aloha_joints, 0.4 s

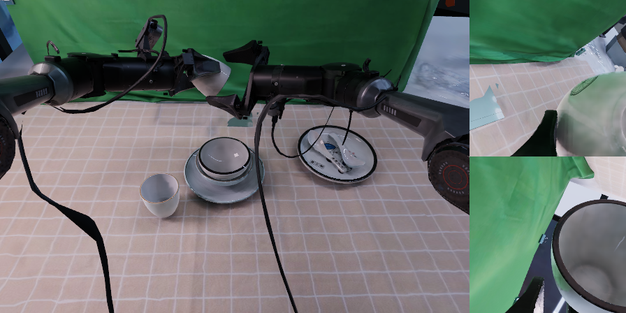R joints 18 131 -106 86 40 52, 519 49 200, 39 89 -23, -87 28 -40, 98. L joints -5 122 -95 -87 50 59, 539 87 198, 51 -82 -28, -46 -53 71, 71. Camera 14 31 518, 68 -2 -73, 1 -100 3
[-0.095, 2.136, -1.662, -1.516, 0.871, 1.034, 0.73, 0.308, 2.288, -1.858, 1.496, 0.691, 0.913, 1.00]

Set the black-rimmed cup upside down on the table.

[-0.077, 2.160, -1.737, -1.373, 0.890, 1.012, 0.31, 0.188, 2.194, -1.766, 1.471, 0.727, 0.925, 1.00]
